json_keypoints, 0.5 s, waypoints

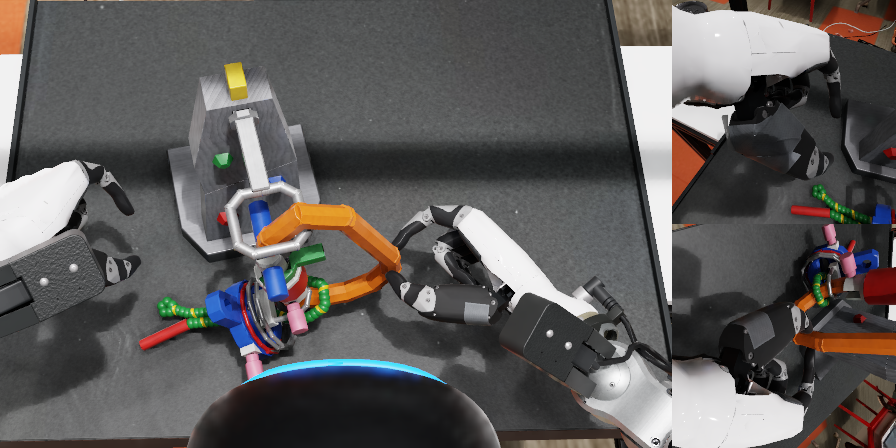R 310 -58 114, 12 93 -34, 99 -11 5, 17, tips 5 85 181, -5 119 178, -14 82 116, -32 84 115, -51 89 116. L 330 164 130, 15 -62 -77, -98 -18 -4, 39, tips -3 -70 185, -12 -127 180, -21 -81 116, -38 -83 114, -56 -87 113. Camera 2 17 861, 42 -3 -91, -1 -100 3
{"right": {"points": [295.9, -169.7, 154.4, 292.0, -55.7, 112.9, 328.7, -59.8, 114.6], "thumb": [5.0, 85.1, 180.6], "index": [-5.3, 119.5, 178.0], "middle": [-14.5, 81.6, 116.0], "ring": [-32.0, 83.7, 115.0], "little": [-50.6, 88.6, 116.1]}, "left": {"points": [312.0, 239.2, 221.7, 301.2, 159.0, 128.3, 359.0, 169.8, 130.9], "thumb": [-3.1, -69.9, 184.6], "index": [-12.0, -126.9, 180.0], "middle": [-20.9, -81.1, 115.9], "ring": [-37.7, -82.6, 113.7], "little": [-55.7, -87.2, 112.7]}}

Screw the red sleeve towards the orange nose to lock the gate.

{"right": {"points": [295.7, -169.7, 154.4, 300.4, -56.7, 113.3, 320.3, -58.9, 114.2], "thumb": [5.1, 84.6, 180.8], "index": [-5.3, 118.7, 177.7], "middle": [-14.4, 81.7, 115.7]}, "left": {"points": [267.6, 214.3, 239.1, 283.5, 109.4, 172.1, 348.3, 144.8, 172.6], "thumb": [-3.1, -66.8, 185.1], "index": [-11.8, -129.9, 180.5]}}
